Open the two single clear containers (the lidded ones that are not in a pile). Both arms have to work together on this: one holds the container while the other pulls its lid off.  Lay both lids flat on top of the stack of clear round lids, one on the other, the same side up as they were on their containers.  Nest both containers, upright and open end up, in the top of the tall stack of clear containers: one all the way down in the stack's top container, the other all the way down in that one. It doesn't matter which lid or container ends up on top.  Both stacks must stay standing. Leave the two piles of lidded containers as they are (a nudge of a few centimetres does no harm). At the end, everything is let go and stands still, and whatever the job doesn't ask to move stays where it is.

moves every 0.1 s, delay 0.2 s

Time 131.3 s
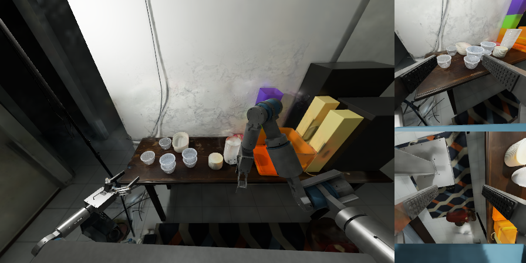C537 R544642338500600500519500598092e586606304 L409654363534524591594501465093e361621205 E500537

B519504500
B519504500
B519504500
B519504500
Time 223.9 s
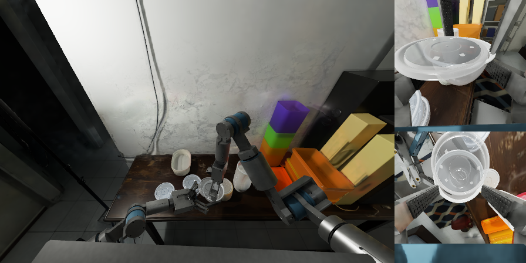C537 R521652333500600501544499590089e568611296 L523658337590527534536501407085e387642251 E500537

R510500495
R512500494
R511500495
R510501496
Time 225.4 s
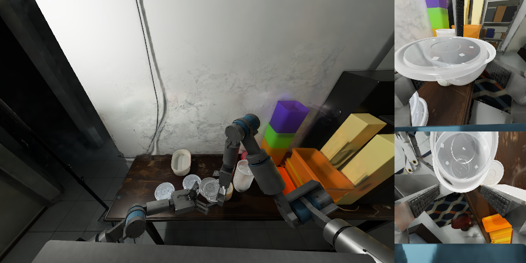C537 R528651329500600500543500590087e572612296 L524658336590527534535500406085e387642251 E500537

R494473511500507500460
R489481521500513501460 L504500500
R485492528500519501470 L507500500
R484496531500520500486 L515500500
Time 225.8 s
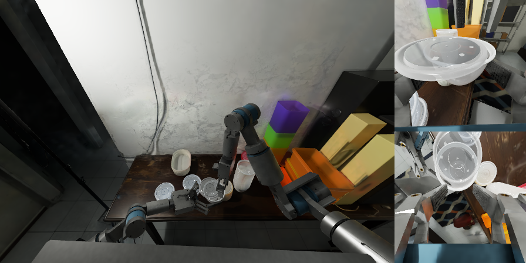C537 R526643334500600500553500585042e569606300 L524657337590526534535500406085e388643250 E500537

R484496531501519500495 L522500500
R485497529501518500500 L524500500e520503504
R486499526500517500500 L524500500e520502504
R491506516500510500500 L517499501
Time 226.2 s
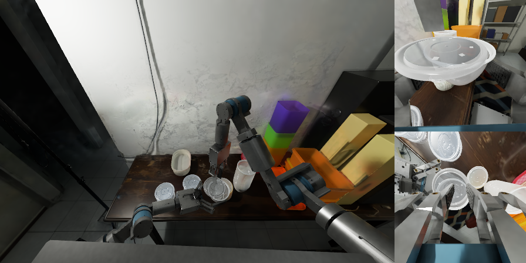C537 R520642347500600500576500565028e563598302 L532658337590527534536499407085e395644250 E500537

R496513506500504500500 L511499500
R499514502 L505499500
R500513500
R500507500
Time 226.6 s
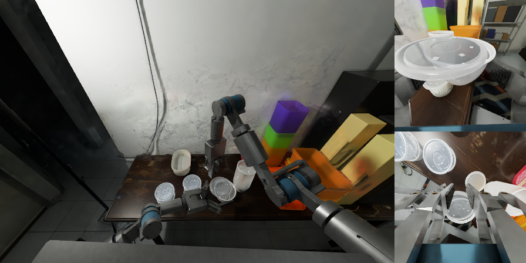C537 R517644352500600501582500557028e560595302 L537657337590526535536500407085e400644251 E500537

R500503500
hold
hold
hold
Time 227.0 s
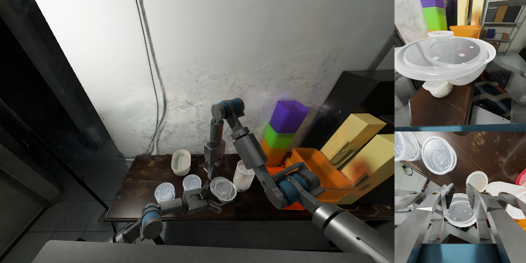C537 R517647352499600500582501557028e560597302 L537657337590526535536500407085e400644251 E500537

R501501498
R502503497500499500500
R503502495500497500500
R503501493500496500500
R502501493500495500500
R502501495500494500500
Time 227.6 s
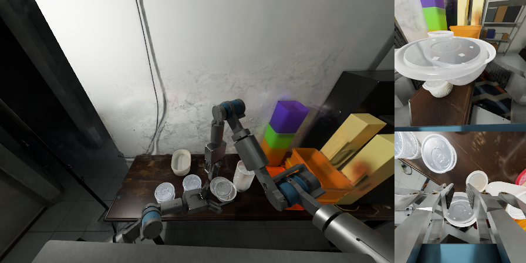C537 R518647350499600501581500559028e560598301 L537657337590526535536500407085e400644251 E500537

R502500495500495500500
R502500495500495500500
R501500495500495500500
R501500496500495500500
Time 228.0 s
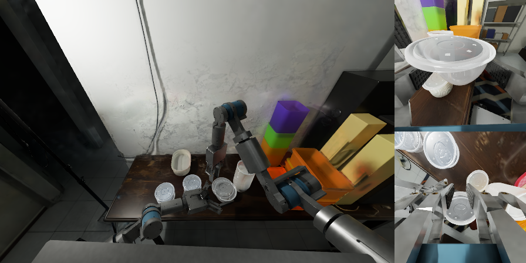C537 R518647348499600501576500565028e561600300 L537658337590527534536500407085e400644251 E500537

R502501496500494500500
R502501495500495500500
R502501494499495499500
R502500495499495499500
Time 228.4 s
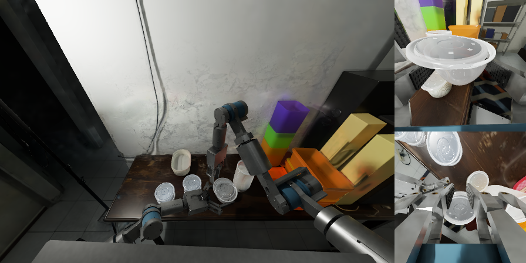C537 R519647347499600502570500572028e562601300 L538658336590527534535500406085e400644251 E500537

R502500495500495500500
R502500495500495500500
R502501496
hold
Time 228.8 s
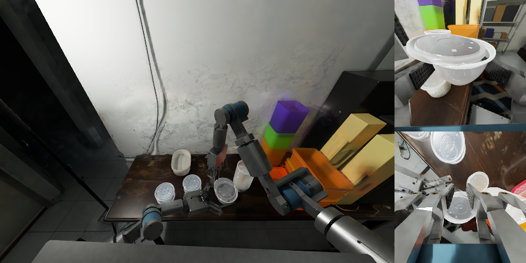C537 R519647344500600501563500577028e563602300 L537658336590527534535500406085e400644251 E500537

hold
hold
R497500502
R494500505
R493494505
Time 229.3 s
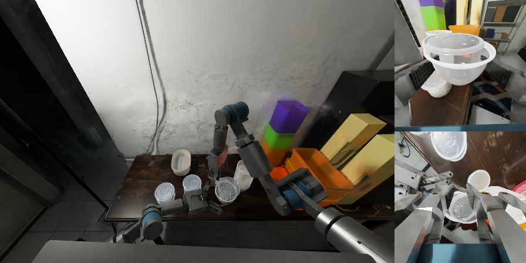C537 R520648344500600500563500577028e563602300 L537658336590527534535500406085e400644251 E500537

R493487505
R500485503500496500540
R507486501500492500540
R518492499500485500540
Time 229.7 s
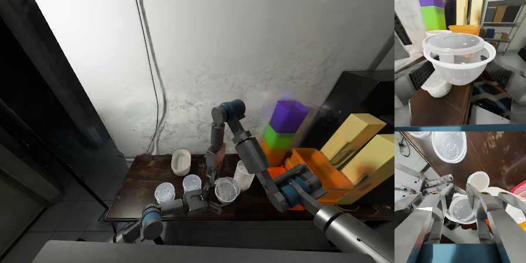C537 R518645345501600500561500579038e563600302 L537658336590527534535500406085e400644251 E500537

R527498497500479500537
R533501496500476500525
R534501496500474500513
R535501496500474500500
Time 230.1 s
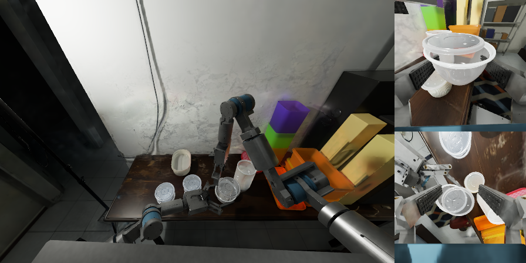C537 R526641345500600501539499592084e569600304 L537658336590527534535500406085e400644251 E500537

R535501496500473500500
R533501496500475500500
R530501497500478500500
R521509498500485500500e516510495
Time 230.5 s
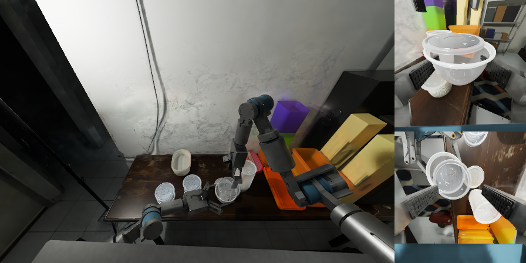C537 R540641342499600501499499600091e582604305 L537658336590527534535500406085e400644251 E500537

R513516499500492500500e508514492
R506518498500497500500
R502516499
R500509500
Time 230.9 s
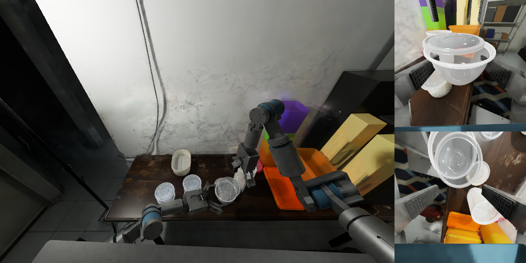C537 R548647341499600501479499598091e589608303 L537658336590527534535500406085e400644251 E500537

R500502500
hold
hold
R499503501500498500500
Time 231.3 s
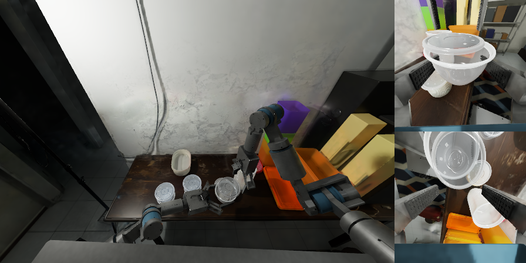C537 R548649341499600501479499598091e590610302 L537658336590527534535500406085e400644251 E500537

R499505501499496500500
R499508501499493500500
R498511502500490499500
R495509500500493499500
R493505498500496500500
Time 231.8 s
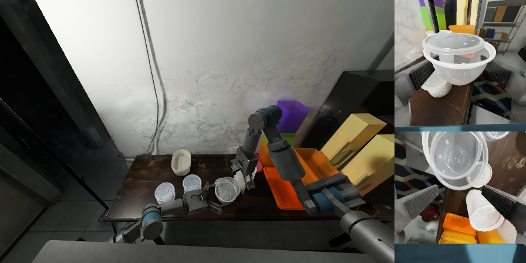C537 R547651342500600500470499596091e590610302 L537658336590527534535500406085e400644251 E500537

R494502498e491505495
R495501498e490505495
R495500498
R496500498
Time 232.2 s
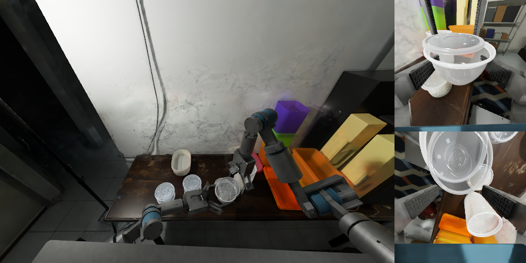C537 R545654341501600500465500594091e588612301 L537658336590527534535500406085e400644251 E500537

R498500499500500500494
R499500499500500500494
R500499500500500500495
hold
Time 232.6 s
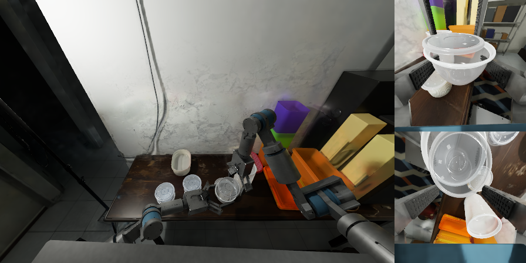C537 R544654341500600500465500594087e587612300 L537658336590527534535500406085e400644251 E500537

Re495502497
Re495503497
hold
hold
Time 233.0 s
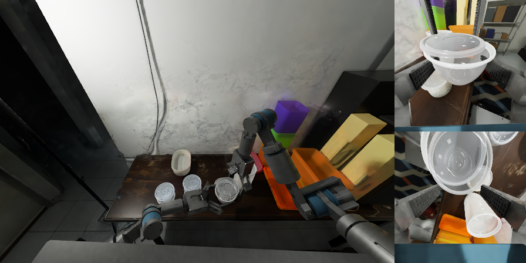C537 R544654341501600500465500594086e586612300 L537658336590527534535500406085e400644251 E500537

hold
hold
hold
hold
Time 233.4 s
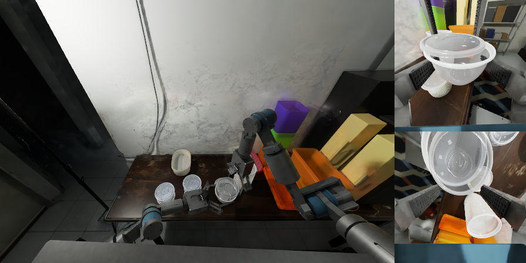C537 R544654341501600500465500594086e586612300 L537658336590527534535500406085e400644251 E500537

hold
R506501502
R512500505
R514499505500504502500 L498500500500502500490
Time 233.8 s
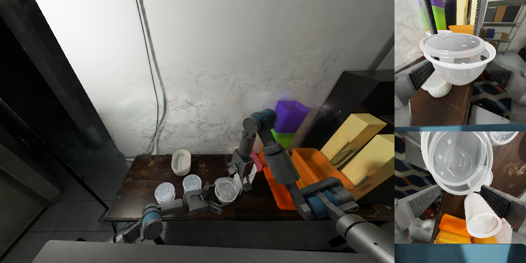C537 R545654341501600500465500594086e586612300 L537658336590527534535500406085e400644251 E500537

R514499505501507505500 L496500500500503500490
R508498500501515510491 L492500500500507500490
R501497496501522514491 L490500500500510500490
R499497494502526518485 L487500502500511500490
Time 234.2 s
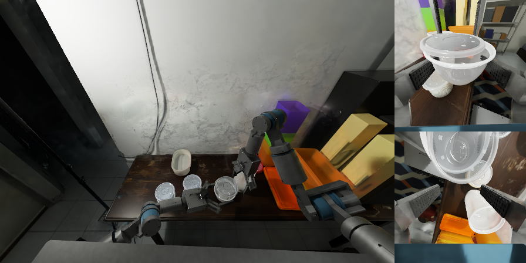C537 R549653342495600502473497596085e590615298 L536657336591526531532500405085e396642257 E500537

R499496494502529520491 L486500501500511500490
R499496493499530522486 L485500502500511500490e480479533
R498496493498529523491 L487499501499511500490e494487520
R498497493495528524486 L489497499498510499490
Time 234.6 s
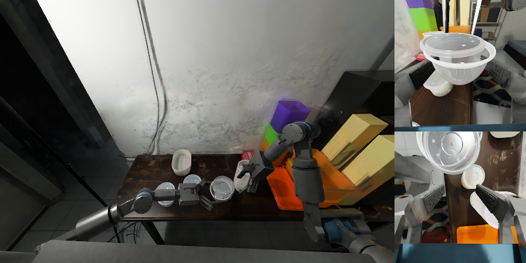C537 R549651340470595512515492599068e593625286 L531657337595526515516502401085e382633276 E500537

R498498492493527525491 L488498500499510500490
R497498492492525525486 L491499500499508500490
R496497492490524526491 L495498501499505500490
R495497492488523527488 L498499500
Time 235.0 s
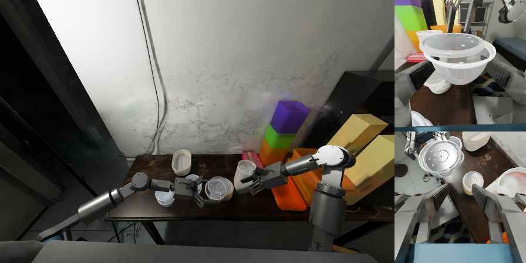C537 R548649337443578526557515581050e587636266 L525657336596527499499501400085e381629284 E500537

R495498492486521528493
R495499493485518529490e482504466
R495499493484517530494e485503467
R495499493483515530493
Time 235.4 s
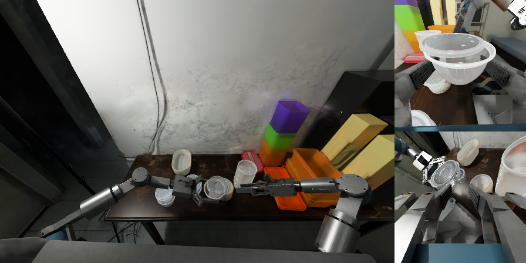C537 R546647335426558533565549558038e578639253 L525657336596527497497500400085e381628285 E500537

R494499493482513530500
R494499493481510530500
R494499493480508531500e496500482
R495499494482506528500e501502481
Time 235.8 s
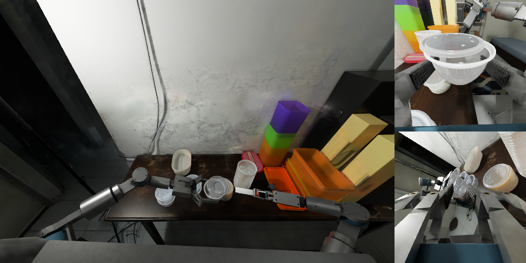C537 R543647332412527540539589525031e571639242 L525657336596527497497500400085e381628285 E500537

R497501494485505524500
R497500496490504517500
R498500497493502510500
R499500499497501505500e506502491
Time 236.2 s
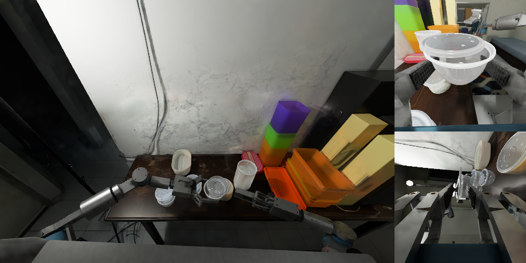C537 R541647330410503544505600503031e569639237 L525657336596527497497500400085e381628285 E500537

Re507503491
hold
hold
hold
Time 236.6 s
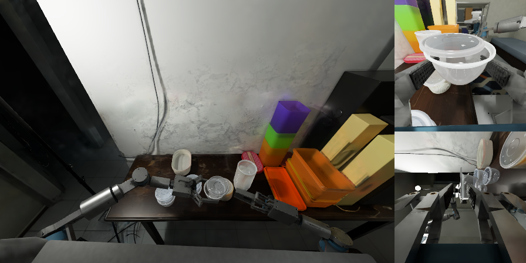C537 R541646330411499545500600501031e568639235 L525657336596527497497500400085e381628285 E500537

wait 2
R494500502
R488500505
R484500507
R482500507e502501491
R485500506e508503488
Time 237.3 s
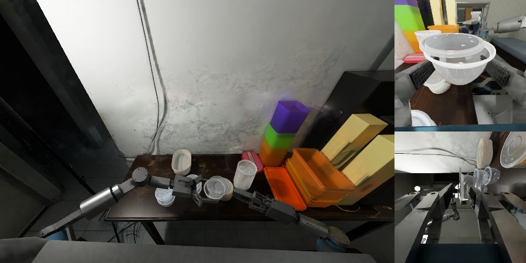C537 R538647332411500545500600500031e568638234 L525657336596527497497500400085e381628285 E500537

R490501504
R495501502500500500495
R499500500500500500495
R500500500500500500492
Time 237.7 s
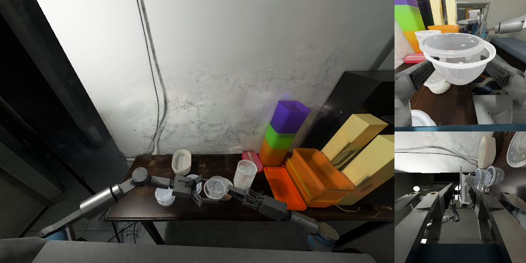C537 R533646334411500545500600501030e568638232 L525657336596527497497500400085e381628285 E500537

R500500500500500500492
R500500500500500500492
R500500500500500500492
R500500500500500500492
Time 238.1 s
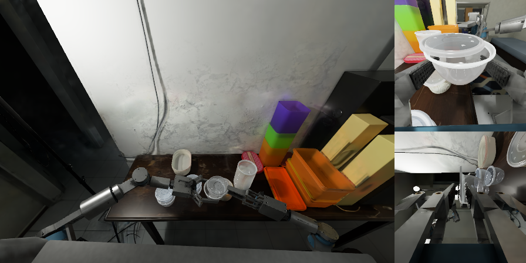C537 R533646334411499545500600501019e568638232 L525657336596527497497500400085e381628285 E500537

R500500500500500500493
R500500500500500500494
R500500500500500500495
R500500500500500500495
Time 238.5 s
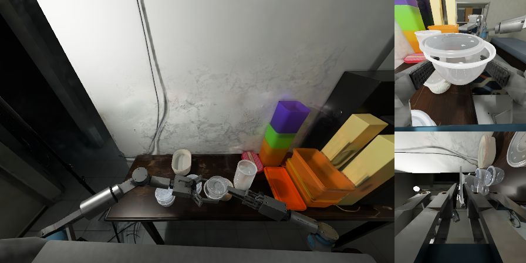C537 R533646334411499545500600501008e568638232 L525657336596527497497500400085e381628285 E500537

hold
hold
hold
hold
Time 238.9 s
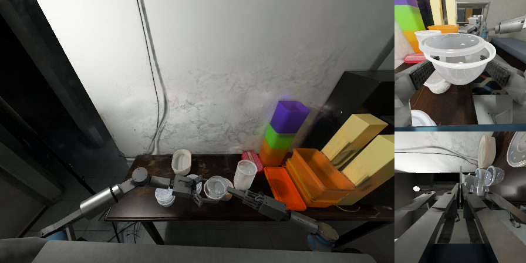C537 R533646334411500545500600501001e568639232 L525657336596527497497500400085e381628285 E500537

R500499500
R500497499
R500496500e512504492
R500496500e515505490
R501498499
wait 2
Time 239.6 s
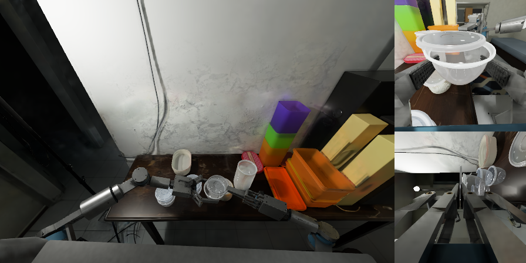C537 R533645334411499545500600501001e571639230 L525657336596527497497500400085e381628285 E500537

hold
R504500504500502500500 L496500500
R508499509500505500500 L491500500
R517499520500512501500 L481501500
R525499528501517501500e496497482 L472502500
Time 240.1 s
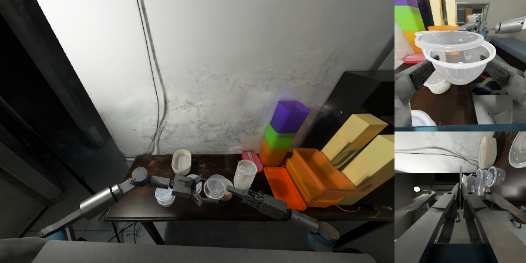C537 R534645336412500547500600501001e570639228 L524657337596527497497500400085e380628284 E500537

R526511529501518501500e499498481 L469502500
R524522526500517501500 L469501500
R515536516499510501500 L478502499e490501489
R507544508500504501500e512504500 L486501499e496502491
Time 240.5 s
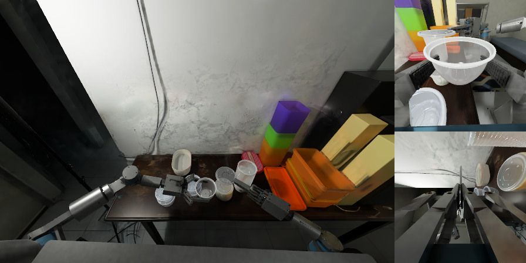C537 R545649347427498568499600502001e569639224 L511657338596527497497501400085e374627282 E500537

R504545503e518506502 L494500499
R502543500
R500534500
R501526501
